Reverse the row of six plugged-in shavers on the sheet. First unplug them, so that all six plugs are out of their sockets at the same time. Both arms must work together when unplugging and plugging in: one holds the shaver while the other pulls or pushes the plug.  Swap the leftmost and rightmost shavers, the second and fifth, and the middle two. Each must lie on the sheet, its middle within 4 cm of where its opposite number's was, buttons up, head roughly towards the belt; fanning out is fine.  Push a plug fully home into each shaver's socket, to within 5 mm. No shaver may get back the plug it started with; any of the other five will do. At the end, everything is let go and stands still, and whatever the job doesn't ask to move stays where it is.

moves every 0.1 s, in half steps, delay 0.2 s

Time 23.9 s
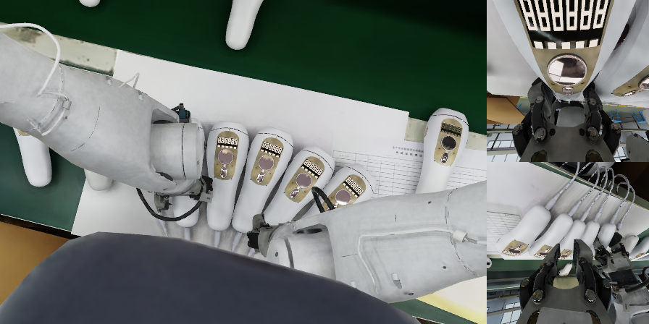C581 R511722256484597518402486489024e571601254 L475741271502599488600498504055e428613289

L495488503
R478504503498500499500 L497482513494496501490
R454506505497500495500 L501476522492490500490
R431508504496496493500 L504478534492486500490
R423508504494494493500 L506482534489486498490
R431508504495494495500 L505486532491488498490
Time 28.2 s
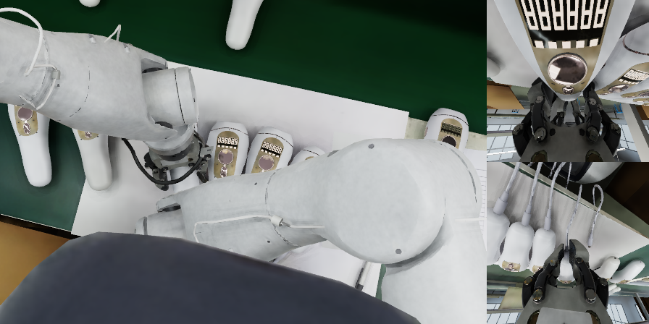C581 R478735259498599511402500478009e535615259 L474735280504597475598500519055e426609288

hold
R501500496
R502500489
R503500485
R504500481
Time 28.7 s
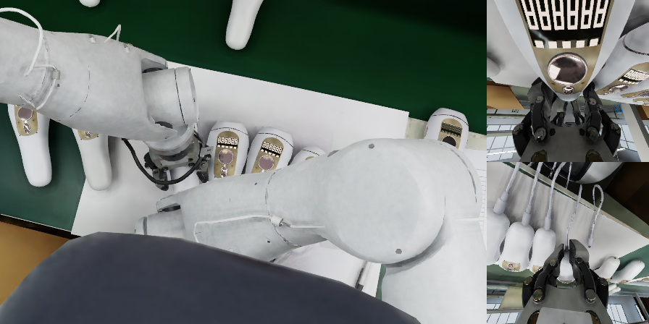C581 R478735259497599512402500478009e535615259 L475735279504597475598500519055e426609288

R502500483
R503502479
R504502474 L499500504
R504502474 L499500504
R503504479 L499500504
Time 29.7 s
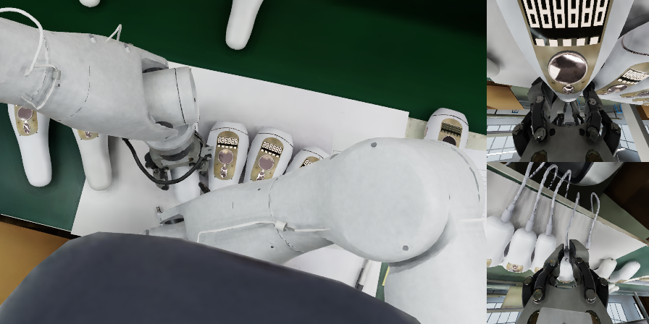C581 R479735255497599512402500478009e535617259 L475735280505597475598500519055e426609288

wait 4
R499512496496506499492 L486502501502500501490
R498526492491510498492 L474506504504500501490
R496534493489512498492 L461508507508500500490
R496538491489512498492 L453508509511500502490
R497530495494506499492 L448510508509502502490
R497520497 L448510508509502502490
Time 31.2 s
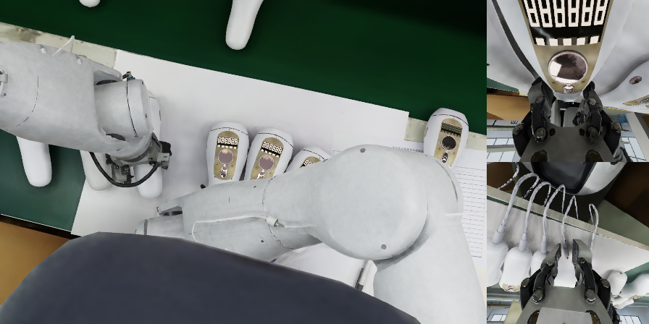C581 R478743253499600504401500487023e535623259 L456739284503599488598500518055e414608287

R501462506 L495514497
R506442507 L500508498500500500514
R514432507502502501500
R539448507505508505500
R559468507508512508500e558452501 L500502500500500500493
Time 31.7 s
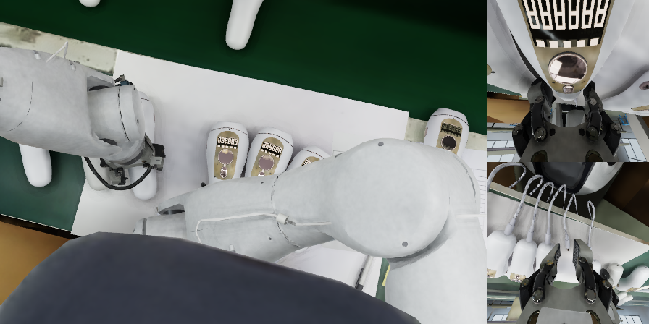C581 R480733253499600504401499489024e540618260 L455741283503599489598499518066e413609287

R554484502505510505500e539458499 L500502500500500500491
R561490504505508503500 L500490500500500500493
R567494505506510507500 L500476500
R579498502507514504500 L498468500
R578496500508514506500 L500460500
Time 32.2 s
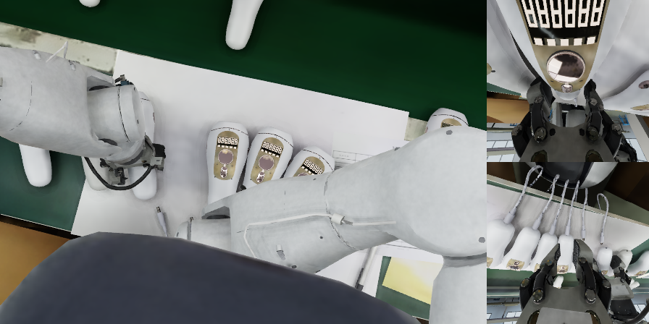C581 R493730254494599509400494497024e552610259 L455739283503599489598499518059e412608287

R576496499506514507500e566478484 L500452500
R579496502506514507500e567480480 L500448502
R577488503505512505500 L514456497500504500500
R576482499505512505500 L528464489500506500500
R562482500505510505500 L532472486500506500500e508488500
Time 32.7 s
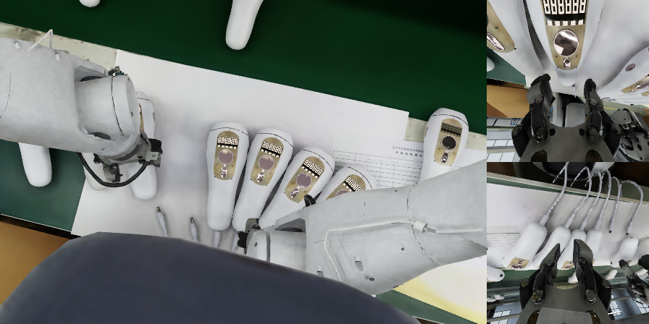C581 R514728254489598515401487509024e569605255 L456728283502599489599500517059e411601285

R547478499504506501500 L545484483500510500500
R534470498 L562494477500512500500
R526470498502502501500 L564498475500512500500
R515482501 L562500475500512500500
R505492503 L566502474500514500500
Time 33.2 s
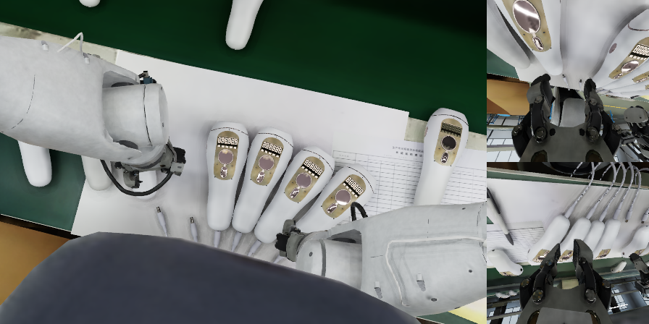C581 R523723253488598518402486512024e578600250 L468725278501599489600500509059e418600286

L566502474500514500500
L559504478500512500500
L547506483500508500500e555500499
L538506485498506500500e551496496
L527504492500506500500
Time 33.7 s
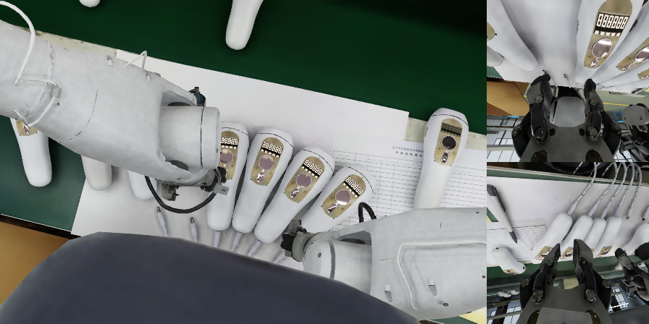C581 R524722253488598518402486513024e580598249 L483726272500599488600500499059e430603288

L521504495502504500500
L515502494
L513504495498502500500e526494496
L510508498e528494496
L506510501502502500500
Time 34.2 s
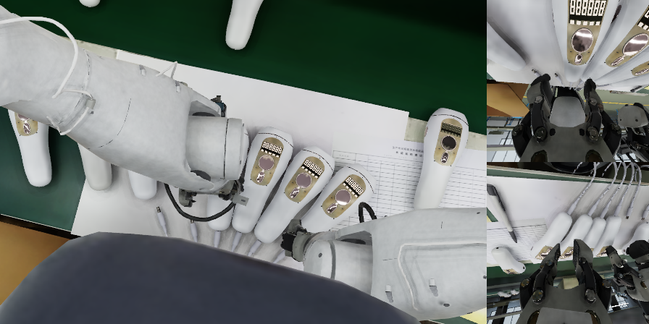C581 R524722253488598518402485513024e580598249 L488727270500599488600499496059e438603287

L506510499
L507510496500502500500
L507510496
L504506499
Le512496497
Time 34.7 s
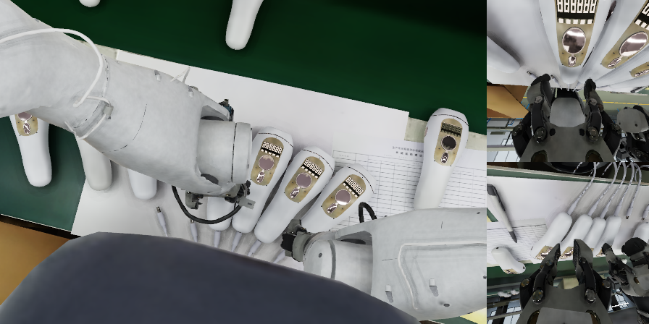C581 R524722253488598518402485513024e580598248 L490729270500599489600499494059e442603287

Le510494498
hold
hold
hold
L500512502500502500500
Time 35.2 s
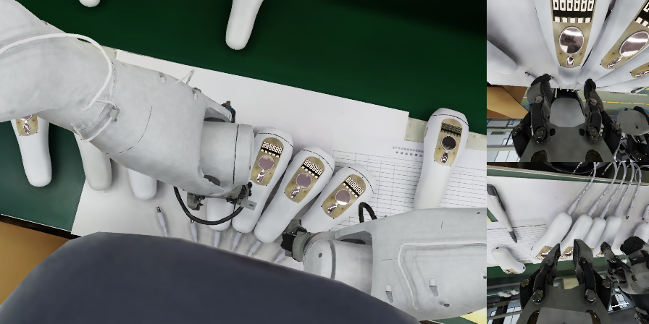C581 R524722253488598518402485513024e580598248 L490730270500599489600499494059e444605286

L499526502
L498536499498504500500
L495540497498506500500
L491538498500510500500
L489534496500510500500
L489528496498510500500
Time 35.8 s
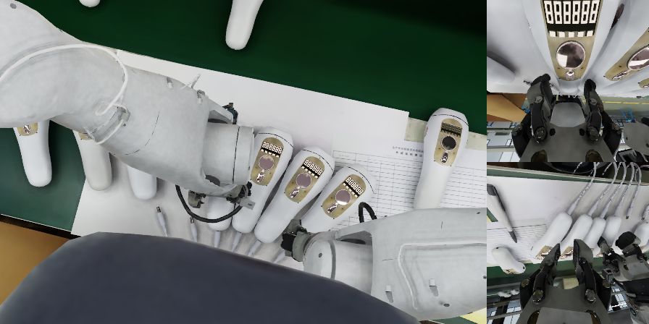C581 R524722253488598518402485513024e580598248 L489738271500599489599499488059e446609286

L489522498499508502500
L494512499500504502482
L498506499500502500482
L498502499500502500486
L498502499500500500486
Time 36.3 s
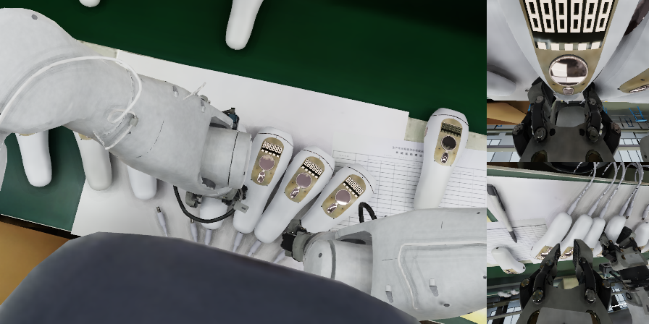C581 R524722253488598518402485513024e579598249 L488741271499599488599499483055e447611286

L498502499500500500486
L498502499
L498502499
L498496500
L499488504
R476504504500498498500 L501480512494494501490
R452506507497496495500 L507476521492490502490
R432508510496494493500 L511480530492488502490
R425508511496494493500 L513484528490486500490e486504503
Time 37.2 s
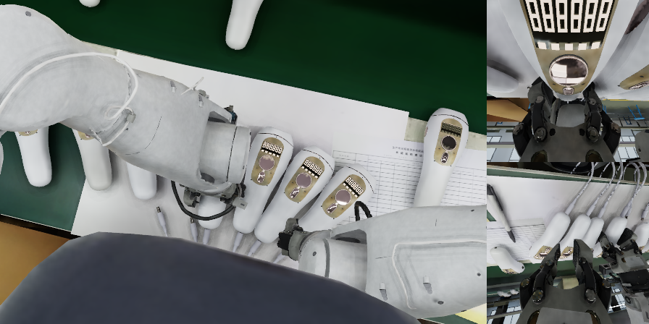C581 R520722254490598517402487512024e576599251 L488739272498599485599500486055e446610286

R428508509499494494500 L510486526490486500490e486506503
R428508509499494494500 L511490520492490500490
R428510507496494493500 L510492516494492501490
R430508508497496495500 L509494514494492501490
R456506504 L508496506496494499490
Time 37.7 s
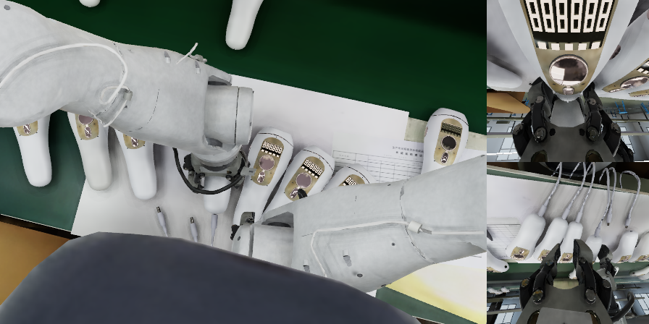C581 R501724257496599515400495508024e560604257 L489735278498597476600501497055e444610287

R466508502497498497500 L505498503
R469512501497496495500e448500504 L504498499
R463510500e448500504 L504498499
R476508504499498496500 L504498499
R481508505 L504498499
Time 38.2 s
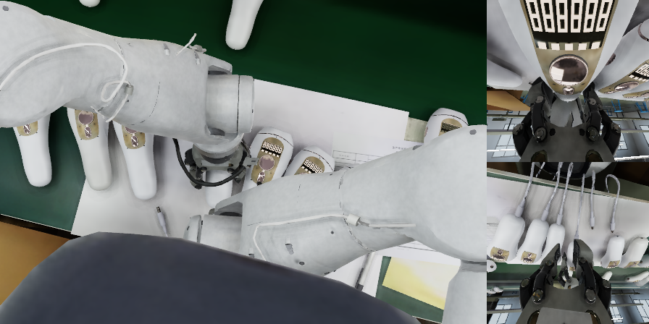C581 R493726258498599513400497506024e550607259 L490735279499597475600501498055e444610287

R482508500500498498500 L504498499
R487510497
R489512496
R491512498497500497500 Le510494498
R493514497 Le510494498
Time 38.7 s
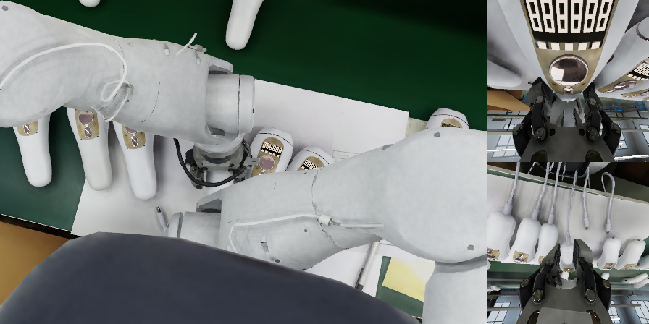C581 R489728259499599513400499505024e544608259 L490735278500597475600500499055e444610287

R495510497 L497500503
R499506496
R499504496
R501504496
R501504496
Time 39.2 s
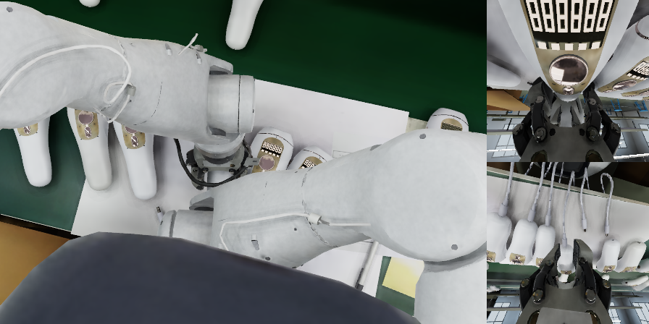C581 R488729259500599512400500505024e543609260 L490735278499597475600500499055e445610286

R501504498
hold
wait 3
R501506498500498500500
R505514497500494500500
R505520497500494500500
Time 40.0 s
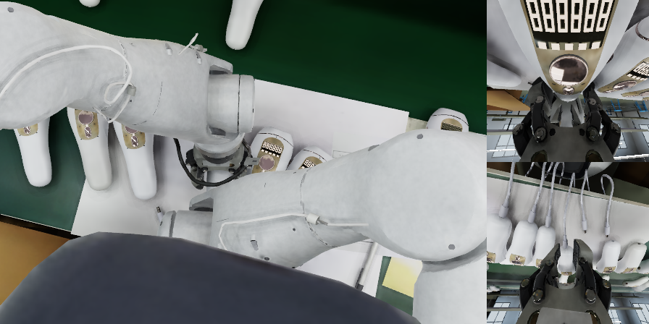C581 R488730258501599512400500504024e542610260 L490735278499597475600500499055e445610286

R504522499
R502520500
R500516500
R500508500500498500476
R498502500500498500476e508508500
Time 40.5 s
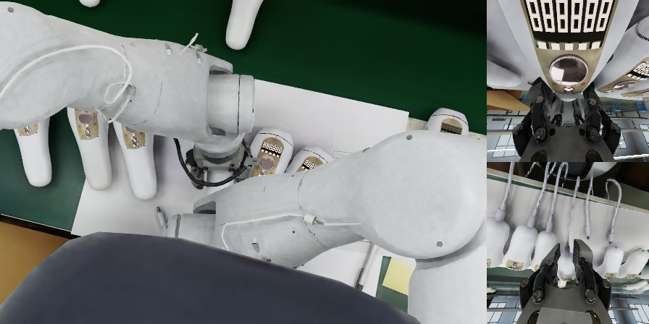C581 R489735258501599512400500502019e542613260 L490735278499597475600500499055e445610286

R498500500500500502487e508506500
R498500500499502502492
R500498502500500500492
R500498502500500500492
hold
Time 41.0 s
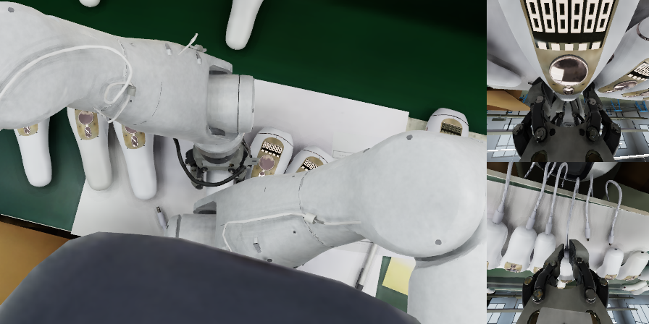C581 R489735258500599511400500501009e542614260 L490735278499597475600500499055e445610286

hold
R501500496
R500500490
R498500484
R497500480
R497500480
R498502476
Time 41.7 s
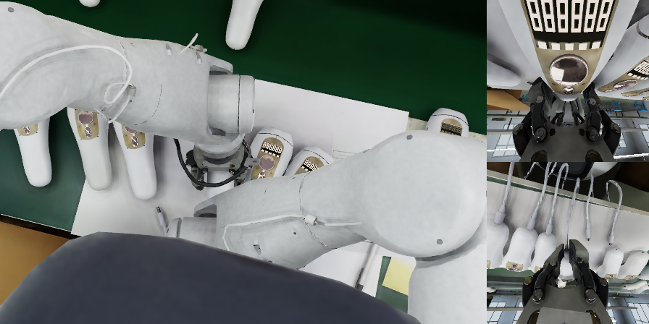C581 R489735257500599513400500502009e542614260 L490735278499597474600500499055e445610286

R498502472
R498502474
R498502482e506510501
Re506508501
hold
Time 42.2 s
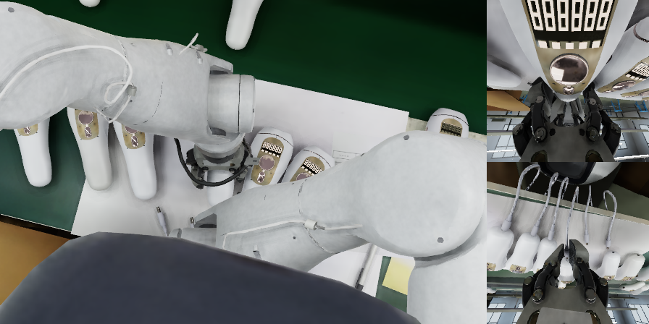C581 R489735253500599512400500501009e542615260 L490735279499597475600500499055e445610286

hold
hold
R497514497496504501492 L487502499502500501490
R497528495492508502492 L478504501504500501490
R499538494492510500492 L466506502508498500490
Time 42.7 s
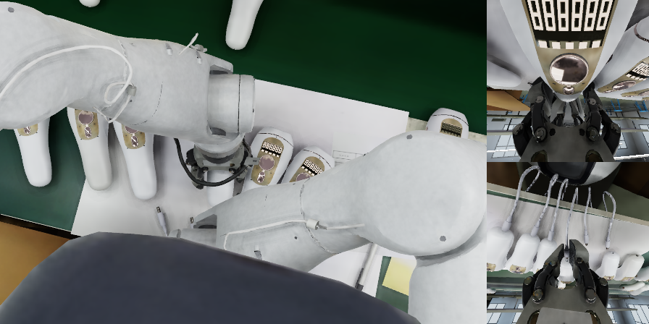C581 R488736253500600510400500503009e543617260 L489735279499597476600501499055e443609287

R499540494492510500492 L458508504510496498490
R498530492494506499492 L451510501508496500490
R499520494 L451510501510496500490
R500510498500498500516 L457510500510496500490e456502506
R500504498500498500516e508512500 L457510500508496500490e458504504
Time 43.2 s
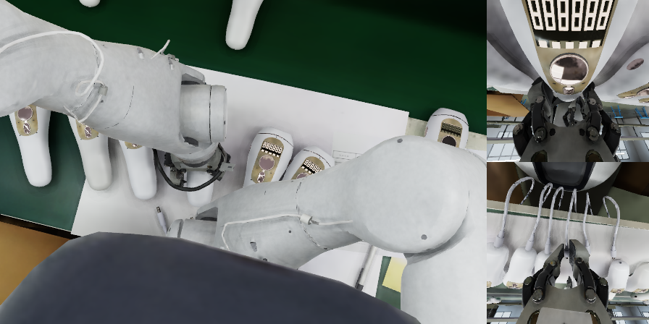C581 R488743252500600506400500508010e542622260 L478738280500599486600500502055e437608288

R501502498498500500513e508510500 L472512496
L483514496502500500490
R500480500 L493514497
R500460502 L497512497
R509440504 L500506498500500500514
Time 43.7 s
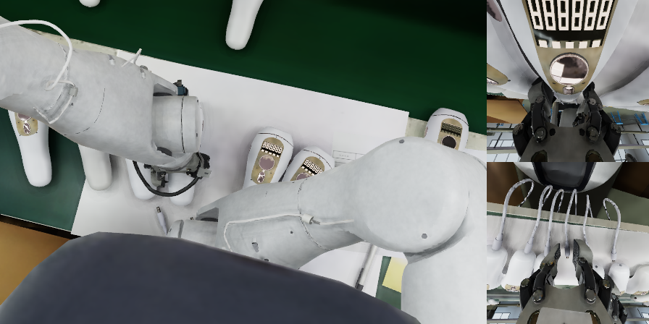C581 R488742252500600505400500508024e544622260 L472740281500599489600500503055e432609288

R520432506502504501500
R544452504505508503500
R562474502505512505500 L501502498500500500493
R565488497503512503500 L501502498500500500491
R567492497503512503500e549472491 L501492498500500500494
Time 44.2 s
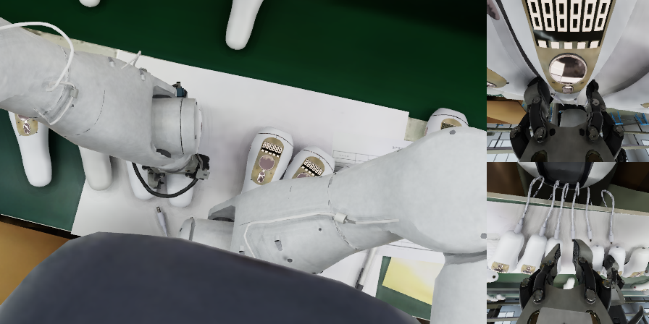C581 R497730252497600507401496514024e554612259 L472741281500599489600500503062e432609288

R573496497505512503500e555474487 L502480500
R582498497505512503500 L500472502
R552498496503510503500 L502480501
R554498495502510501500 L504474499
R563496498505512505500 L505464497
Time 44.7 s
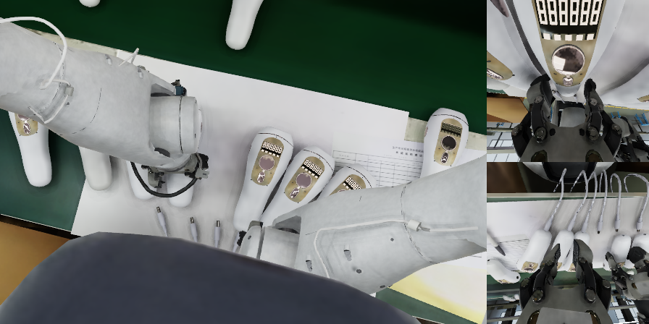C581 R512729251494599511403492524024e568608255 L472737280500599489600500503059e430605288

R579498496505514505500 L508456500500502498500e479474497
R554498495502508501500 L506470499e483484498
R554492495500508502500 L521480493500506498500
R561486496503510505500e564480458 L536482485500510500500
R572484493503512503500e571478451 L542480486500512500500
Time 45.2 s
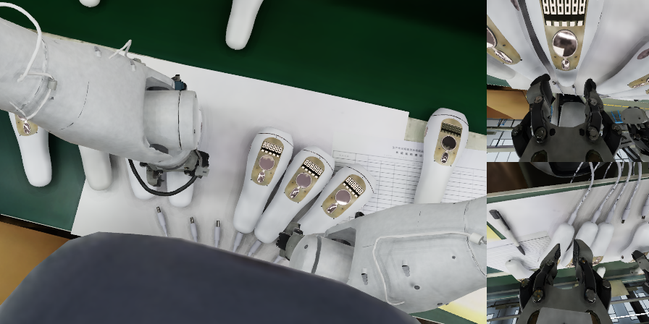C581 R525728251492598515406487530024e580604250 L474730280500599489600500501059e430602288

R553478490500510502500 L553490481500516500500
R537470493 L565500479500520500500
R528470496 L566502474500520498500
R516484500 L558504476500518500500
R506496501 L553504479500516500500
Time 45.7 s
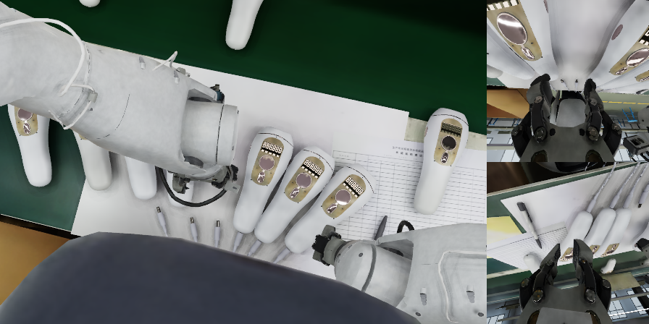C581 R538722250491598517408485536024e590598242 L489728274498599489599500485059e441602286

L547502483500514500500
L538502485500510500500
L526502490500508500500
L521502491500506500500
L519500493500506500500e528494489
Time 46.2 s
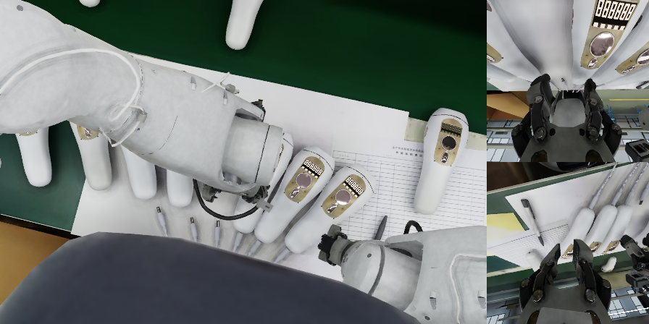C581 R538722250491598517408485536024e591597240 L498729271497599489597500475059e451604284

L519500492e528492489
L514500499500504500500
L512500499500504500500
L514500497500504500500
L513502495500504500500
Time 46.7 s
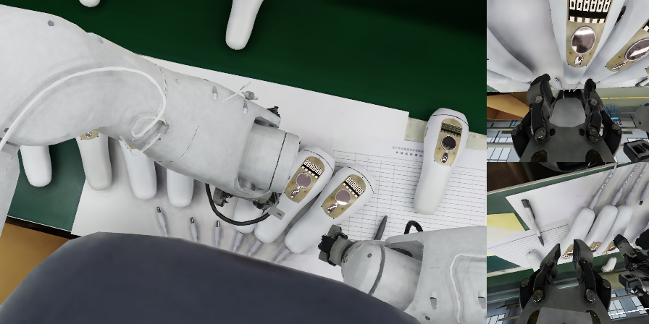C581 R538722250491598517408485536024e591597240 L502729269497599489596500472059e455604283

L509502496
L505500497
hold
hold
hold
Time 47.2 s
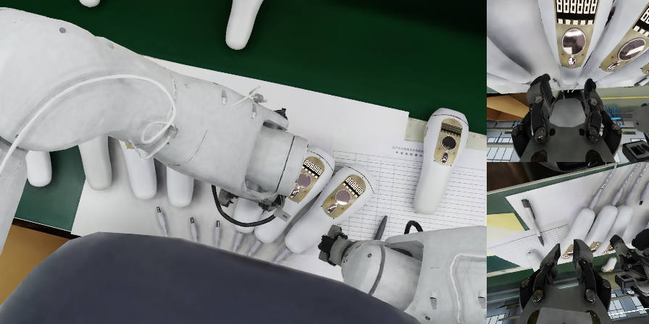C581 R538722250491598517408485536024e591597240 L503729269497599489595500470059e457605282

hold
L501514498500502500500
L502526500498504500500
L498536499498506500500
L494542501500506500500
L490538500498508500500
L488534503498510500500e493532504
L489526505500510500500e489528505
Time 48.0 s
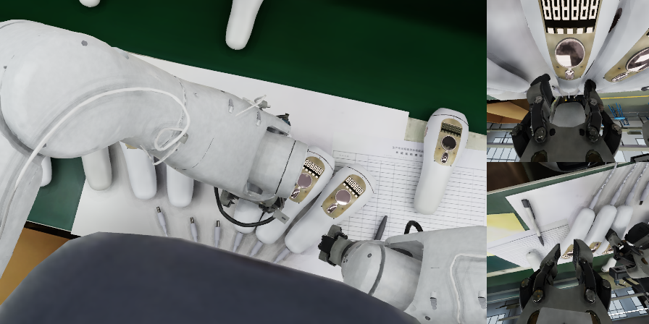C581 R538722250491598517408485536024e591597240 L503737268496599488594499465059e459610282

L490522500500508500500
L494512501500504500481
L496504501500500500481
L497502503500500500486
L497502503500500500486
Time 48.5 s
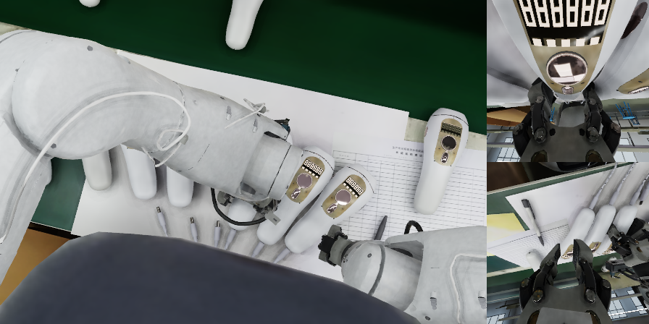C581 R538722250491598517408485536024e591597240 L502741269496599488591499459055e458614282

L497502503500500500486
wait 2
L499494504
L499488506
R472502504 L505480513496496499490
R447504510499498496500 L513476520491492498490e479498509
R427506513497494495500 L519478526489490496490e478504509
R421508514497494495500 L520484522486488495490
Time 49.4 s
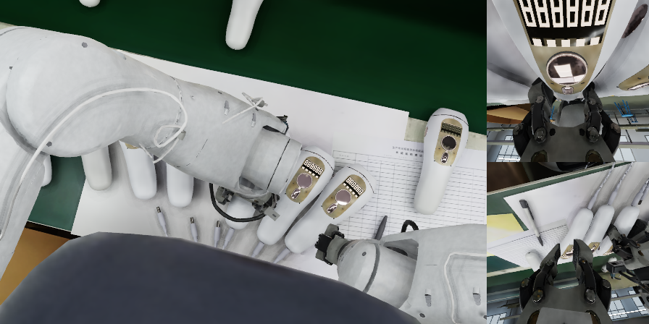C581 R534722251493598517408487537024e588598243 L502738271496599485592498461055e457613282

R419508515499496494500 L519488520488488494490
R448504508 L513492513493494497490
R448504508498496499500 L511494510495496497490
R439508512497496495500 L510494508493494496490
R424506516499496494500e437532529 L511492512493492497490
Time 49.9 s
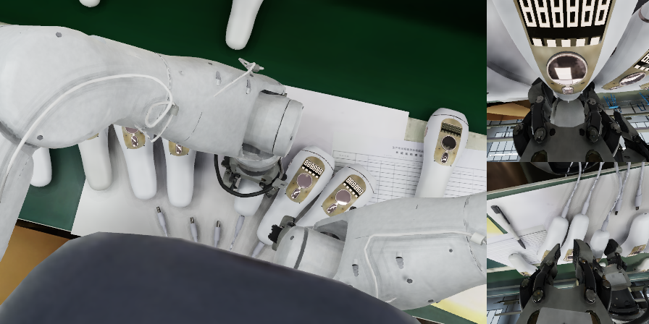C581 R520724253498599514406493535024e575604253 L505736275500597476595493468055e454615284

R447504508e459524518 L511494510496496499490
R454506505498498499500 L507496504
R460510505497496497500 L504498501
R457508508
R466508504500498498500
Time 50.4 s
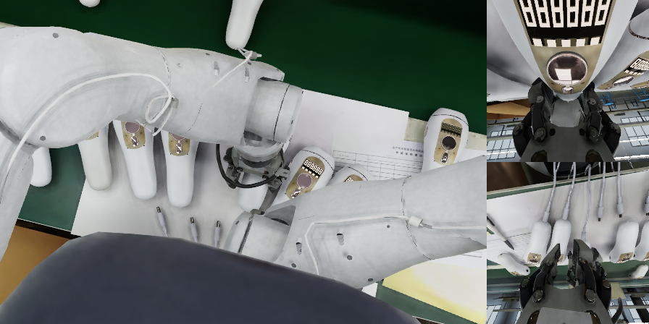C581 R506726257502599512405498532024e563609257 L506735276501596473595491472055e454615284

R471506501
R476504502e464496506
R485502499e470490503
R492506502
R492510502500500498500
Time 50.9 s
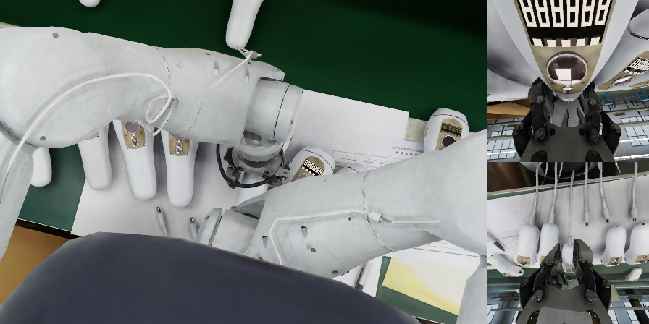C581 R500727257502599512405498531024e556610259 L506735276501596473595491472055e454615284

R490512500
R489512496
R491512498498498499500
R493508497
R495504497
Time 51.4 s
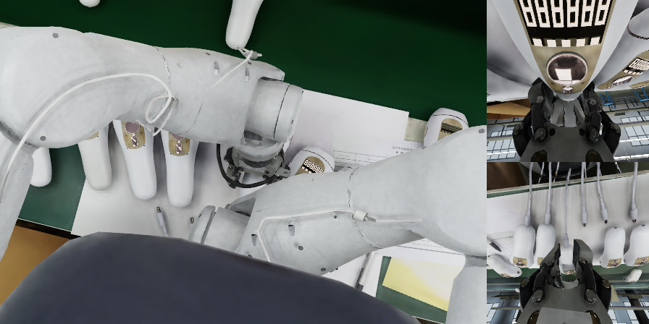C581 R499729258503599511405500531024e553611259 L506735276501596473595491472055e454615284

R497502497
R497500497
R497500497
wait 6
R502508500500498500500
R504514499500494500500
R506522499500494500500
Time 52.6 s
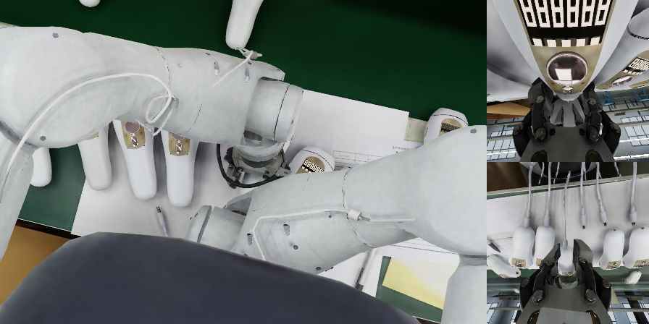C581 R498730258503599511404500529024e552612260 L506735276501596473595491472055e454615284

R506524501
R506522499
R502516500
R500510500500498500477
R500504500500498500477
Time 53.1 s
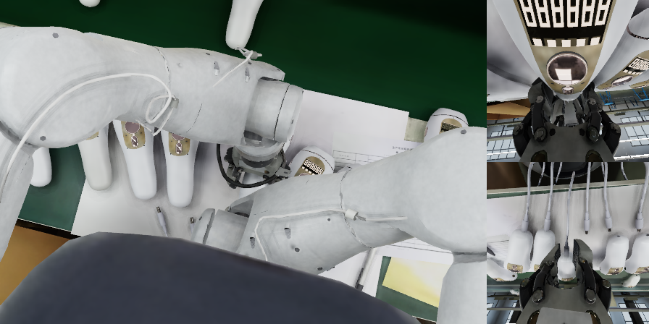C581 R499734257503599511404500528024e552615260 L506735276501596473595491472055e454615284

R502502500500500500487
R502500500500500500492
R502500500500500500492
R502500501500500500492
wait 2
R499500494
R497500488
R496500484
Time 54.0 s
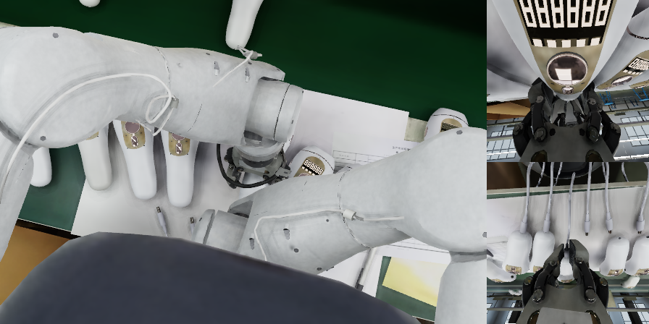C581 R499735257503599512404500527009e552615260 L506735276501596473595490472055e454615284

R493500481
R493502481
R493502477
R492502473
R492500473
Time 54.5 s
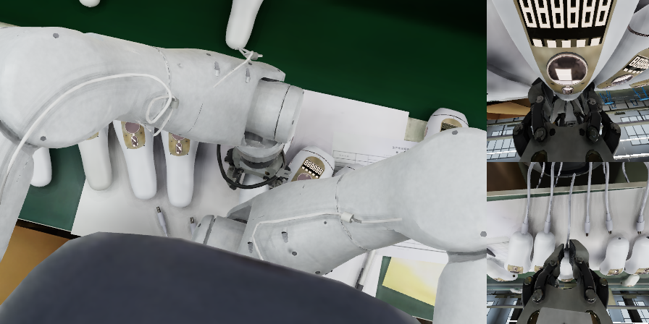C581 R499735257504599514404500528009e551616260 L506735276501596472595490471055e454615284

R493500481
R496500499 L499500494
R496500501 L499500494
R496500499 L499500496
R496498499
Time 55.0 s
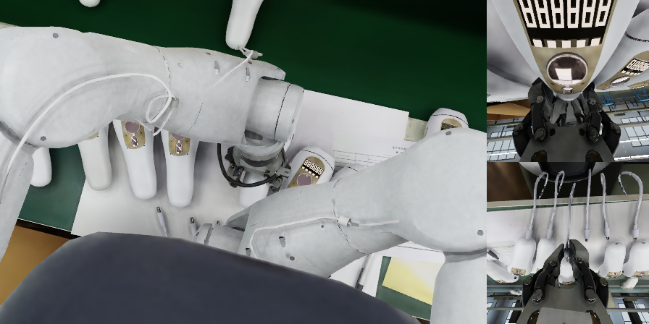C581 R499735253503599512404500527009e551616260 L506735277502596473595490472054e454615284

hold
hold
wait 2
R500514498500504500492 L486504501502496501490
R497526497500506500492 L472506502507494503490
R498536492500508498492 L456508504511492504490
